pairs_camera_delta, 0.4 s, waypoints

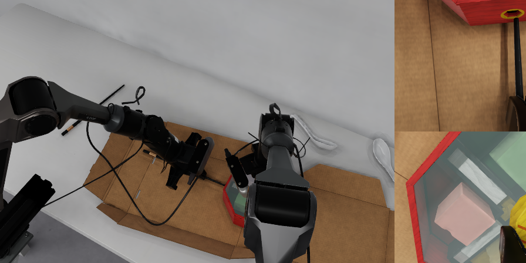R 156 130 1059, 2 62 79, -31 -74 59, 24. L 8 105 1126, 55 52 66, -43 85 -31, 4. Camera 984, 0 -61 -79

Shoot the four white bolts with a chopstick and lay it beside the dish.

R: position x=-10 y=+1 z=+2 rotation rx=+0.6 ry=-1.0 rz=+1.2 grip=-14 | L: position x=-4 y=-1 z=-2 grip=-4
